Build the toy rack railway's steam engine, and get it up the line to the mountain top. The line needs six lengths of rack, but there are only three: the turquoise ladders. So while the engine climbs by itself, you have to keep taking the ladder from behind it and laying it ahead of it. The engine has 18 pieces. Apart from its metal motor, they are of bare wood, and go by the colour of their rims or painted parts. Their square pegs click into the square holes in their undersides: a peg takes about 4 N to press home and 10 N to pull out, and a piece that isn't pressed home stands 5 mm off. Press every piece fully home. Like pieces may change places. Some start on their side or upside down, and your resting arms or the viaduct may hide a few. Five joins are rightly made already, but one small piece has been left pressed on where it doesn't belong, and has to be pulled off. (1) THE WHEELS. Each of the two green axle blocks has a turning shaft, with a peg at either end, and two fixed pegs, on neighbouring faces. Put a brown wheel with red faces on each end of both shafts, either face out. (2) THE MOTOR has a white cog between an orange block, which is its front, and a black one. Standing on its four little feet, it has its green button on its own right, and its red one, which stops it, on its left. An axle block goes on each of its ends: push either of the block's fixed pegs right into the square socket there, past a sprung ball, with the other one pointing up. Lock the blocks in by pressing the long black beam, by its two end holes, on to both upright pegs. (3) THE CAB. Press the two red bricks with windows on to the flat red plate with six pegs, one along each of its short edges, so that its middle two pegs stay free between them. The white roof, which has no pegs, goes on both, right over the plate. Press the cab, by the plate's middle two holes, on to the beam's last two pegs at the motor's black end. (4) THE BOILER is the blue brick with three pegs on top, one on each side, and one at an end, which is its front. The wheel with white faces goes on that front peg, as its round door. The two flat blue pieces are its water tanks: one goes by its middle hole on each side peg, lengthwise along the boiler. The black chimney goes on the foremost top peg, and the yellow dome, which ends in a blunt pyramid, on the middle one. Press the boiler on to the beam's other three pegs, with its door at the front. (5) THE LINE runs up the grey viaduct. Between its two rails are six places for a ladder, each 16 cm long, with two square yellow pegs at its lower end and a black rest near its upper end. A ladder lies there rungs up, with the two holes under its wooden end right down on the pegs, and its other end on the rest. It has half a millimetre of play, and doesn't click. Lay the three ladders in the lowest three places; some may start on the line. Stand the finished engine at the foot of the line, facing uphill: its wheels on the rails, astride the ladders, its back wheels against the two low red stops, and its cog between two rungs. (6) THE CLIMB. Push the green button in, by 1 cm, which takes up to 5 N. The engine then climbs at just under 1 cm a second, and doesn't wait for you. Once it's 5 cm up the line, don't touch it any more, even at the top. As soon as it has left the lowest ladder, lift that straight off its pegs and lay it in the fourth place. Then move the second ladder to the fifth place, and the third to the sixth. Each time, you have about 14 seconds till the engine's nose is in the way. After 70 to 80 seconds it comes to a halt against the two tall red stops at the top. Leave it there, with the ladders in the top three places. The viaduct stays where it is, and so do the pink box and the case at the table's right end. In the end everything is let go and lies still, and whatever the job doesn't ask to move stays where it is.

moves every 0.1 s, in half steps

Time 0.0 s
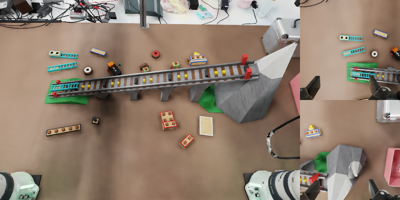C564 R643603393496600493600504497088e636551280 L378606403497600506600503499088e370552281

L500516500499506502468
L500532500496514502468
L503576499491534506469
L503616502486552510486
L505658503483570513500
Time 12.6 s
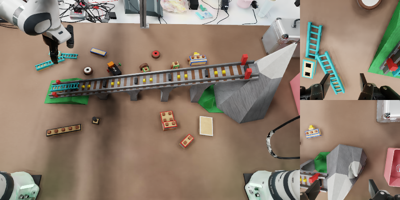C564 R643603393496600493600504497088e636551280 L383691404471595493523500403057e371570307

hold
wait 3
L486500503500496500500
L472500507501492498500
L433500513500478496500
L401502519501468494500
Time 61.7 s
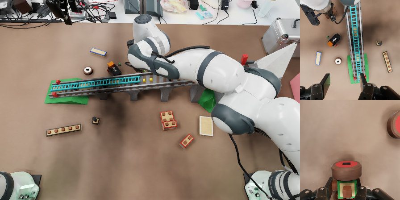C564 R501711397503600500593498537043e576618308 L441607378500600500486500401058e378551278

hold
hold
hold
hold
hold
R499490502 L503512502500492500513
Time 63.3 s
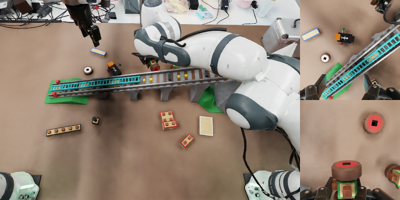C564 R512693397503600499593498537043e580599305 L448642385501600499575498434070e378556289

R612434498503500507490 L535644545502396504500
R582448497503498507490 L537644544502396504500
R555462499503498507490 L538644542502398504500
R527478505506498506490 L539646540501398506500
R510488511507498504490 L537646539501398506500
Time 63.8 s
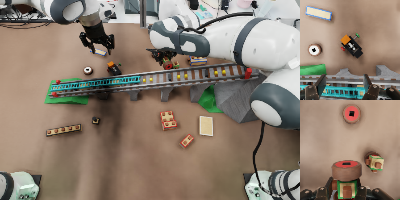C564 R526686395502600497593499537043e586583300 L452667391502600499600498496070e381564300

R499492516507500504490 L539642540503402507500
R496492518507498504490 L539636543504406505500
R494490522509498505490 L536618541504420505500
R491488523509498505490 L534602537504432505500
R494490517507500504490 L526574530503452507500
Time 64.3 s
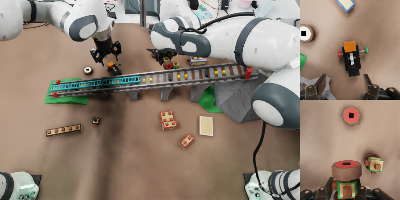C564 R526686396501600499593500537043e587583300 L457688395502600498587499549070e387573309

R498490511 L522554525503468507500
R501494506 L518534520504482505500
R503498502 L516524517504490505500
L513518513506496506500
L513518510504498505500
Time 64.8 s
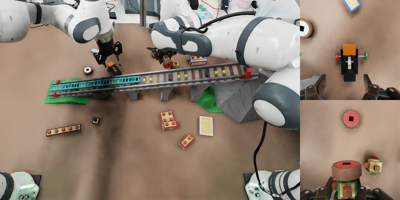C564 R526685397500600500593500537043e587582300 L458691397502600498581499558070e389576311

L513520510504500505500
L511520509504500505500
L511520509504500505500
L510516506
L506508506
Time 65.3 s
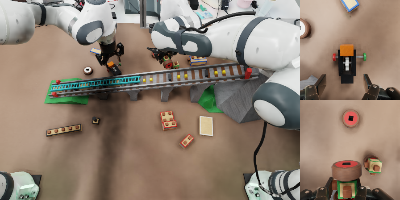C564 R526685397500600500593500537043e587582300 L459693398500600500581500558070e391578311

L500502504
L495496504
L494496501
L495496497
L496498495
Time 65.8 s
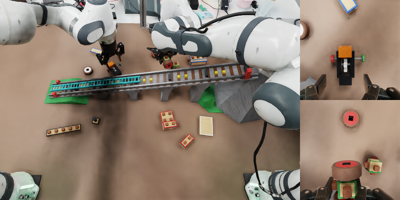C564 R526685397500600500593500537043e587582300 L459694399500600500581500559070e391579312

L496498495
L496498495
L496498495
L496498495
L497498493
L497498493
L499498494
L499498494
L499514494
L500530496
L501552498
L502570504
L505580508
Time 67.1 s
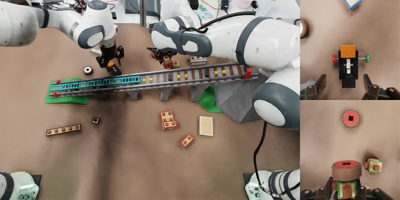C564 R526685397500600500593500537043e587582300 L458699397499600499582501558070e391580313

L504586512
L506574513
L508560514
L509542515
L511528516
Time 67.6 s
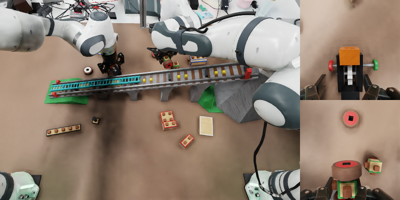C564 R526685397500600500593500537043e587582300 L458710396500600498582501557070e391585316

L511518516
L510514518
L510514518
L510514518
L510514518
L511514516
L510514514503498502460
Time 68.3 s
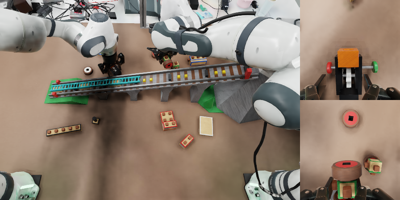C564 R526685397500600500593500537043e587582300 L458711397500600499581500558069e392586316

L510510511502498501460
L506506509502498501460
L501502506500500500460
L497502501500500500460
L496502500498500499460
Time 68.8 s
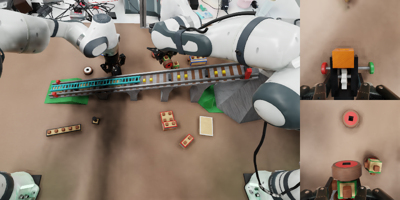C564 R526685397500600500593500537043e587582300 L460712399500600501581500559048e394587317

L496502500498500499460
L496502500
L496502500
L496502500
L497502498
L497502498
L498502496
L499502494
L500502496
L500502496
L500502496
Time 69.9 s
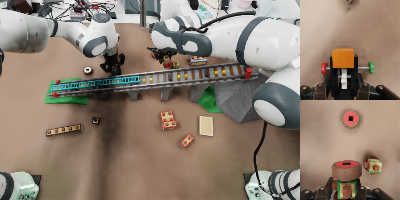C564 R526685397500600500593500537043e587582300 L459712399500600501581500559048e394587317

L500502496498502499526
L500502496498502499526
L500502496499502502526
L500500496500502500519
L506492499500502500506
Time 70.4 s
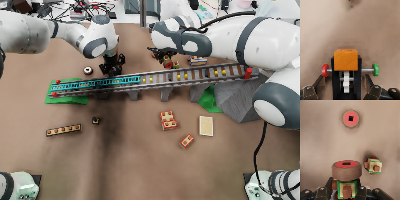C564 R526685397500600500593500537043e587582300 L458714398500600499581501559074e393588317

L506484501
L506484501
L503486502
L500488500
L497492498
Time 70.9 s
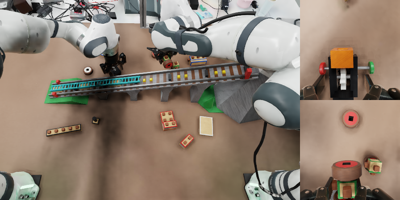C564 R526685397500600500593500537043e587582300 L460713399500600500581500558074e393588317

L495494497
L496496495
R498484499 L496488495
R498470499500496500490 L499476494
R495430485503486507490 L499454494
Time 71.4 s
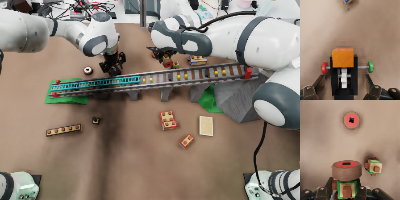C564 R525684398499600501593500537043e587582300 L459711399500600500581500558074e393587317

R493394470505478510490 L500434493
R488354443512462519490 L501410491498498499500
R483328417515448526490 L500394488497496498500
R480322391519436533490 L506372475488484488500
R479328374522428537490 L512356465479472480500
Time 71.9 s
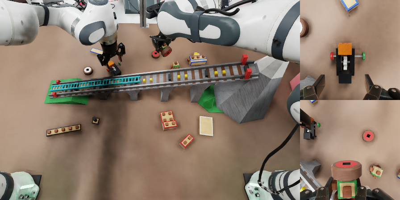C564 R519657393483598508577508564043e596568291 L461692398501600498579500561074e391579312

R476354368524426538490 L529342450464458466500
R473378368525424539490 L546334441455448456500
R471428391522436533490 L565332444448444447500
R470470411519448526490 L581334449446442443500
R479508442512468515490 L591336460447446441500
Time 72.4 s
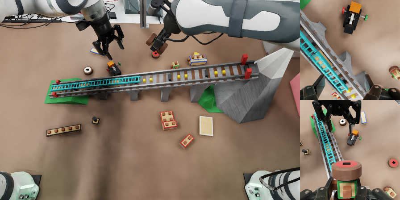C564 R510636375457590508540511591043e609554277 L472659386536590474558501581074e383569306

R486528466507482507490 L597336468447450441500
R495526481503492502490 L595338479450456441500
R500518488 L590340487451460439500
R502510492 L572372497459466444500
R502506492 L556404504464472452500
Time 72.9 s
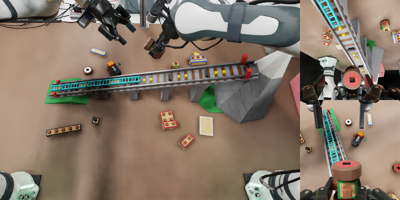C564 R509639373455589507535510593043e610554276 L489628380573558464540506591074e377567304

R501506491 L534460507475480468500
R501506491 L518502509484486481500
R501506491 L510518514490488489500
R502504492 L507518519494490491500
R503500495 L506512520497492493500
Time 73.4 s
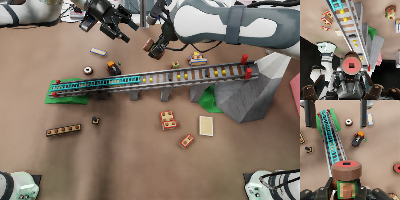C564 R508640372455589508535510593043e610554276 L492625379580548463537511592074e375567304

R505496496 L504508521499492494500
R504494498 L504508521498492496500
R502494497 L504508521498492496500
R502496497 L504508517498494496500
R502498497 L503506511498496496500
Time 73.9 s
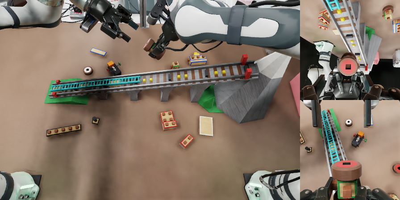C564 R509640372455589508535509593043e610553276 L492626381581547465534511593074e375568305

L501504506
hold
hold
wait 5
L513508494
L528516489
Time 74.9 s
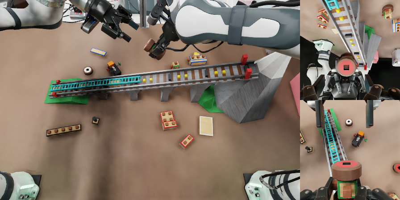C564 R509640372455589508535510593043e610553276 L493627381582545465534511593074e374568306

L545528481
L561538474500498500500
L566542473
L565542474
L552534480
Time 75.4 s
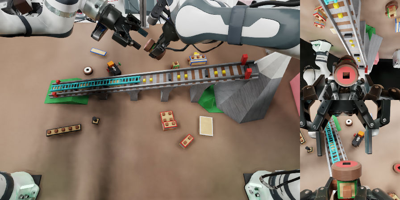C564 R509640372455589508535510593043e610553276 L503632377582546466533511594074e378569306

L542526486
L529518492
L522514495
L515510498
L513508498
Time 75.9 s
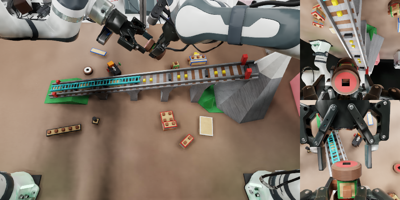C564 R509640372455589508535510593043e610553276 L506635375582546466533511594074e380570307

L510508499
L510506499
L510506499
L507504500
L503502502500500500460
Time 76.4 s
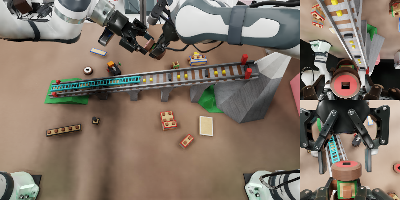C564 R509640372455589508535510593043e610553276 L508636374582546466533511594073e380571308

L502500504500500500460
L500498504500500500460
L500498504500500500460
L499498502500500500460
L499498502500500500460
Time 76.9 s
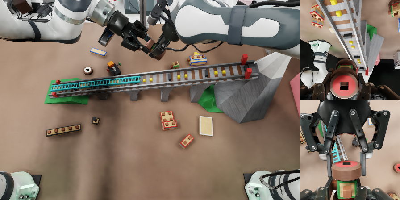C564 R509640371455589508535510593043e610553276 L508636375582546466533511594052e380571308

L499498502500500500460
L499498502
L499498502
R499500502500500500526 L500498500
R499500502500500500526
R500500500500500500526
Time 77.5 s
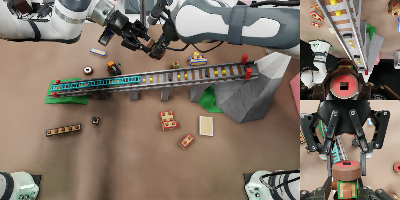C564 R509640372455589508535510593050e610553276 L508636375582546466532510594052e380571308

R500500500500500500519
R500500500500500500507
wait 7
R503492499
R507484500
R518466497
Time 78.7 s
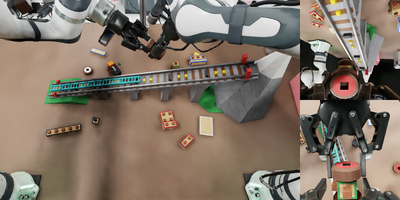C564 R509639372455589508535509593069e611553275 L508636375582545466533511594052e380571308

R529448495
R540432489 L500500500507504497490
R548422487 L500500500513508494490
R551428489 L499500502532520487490
R551440494499498497500 L499500502548528480490
